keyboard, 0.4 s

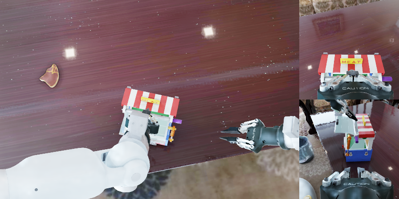R 219 970 261, -74 65 20, 26 0 97, 19. L -5 959 335, 15 71 68, 98 0 -22, 0. Camera 1148, 0 93 36, 100 0 0

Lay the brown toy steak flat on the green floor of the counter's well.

R> r1
